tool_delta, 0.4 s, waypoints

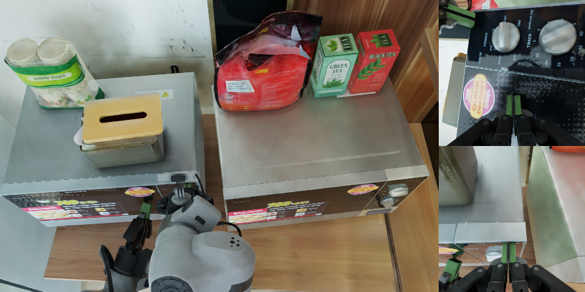R -126 837 339, -5 64 77, 100 1 6, 0. L -247 940 332, 31 -37 87, 14 93 35, 0. Camera 1122, -5 88 48, 100 6 0

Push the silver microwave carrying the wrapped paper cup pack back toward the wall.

R487492509502497496501 L503500506500499500501
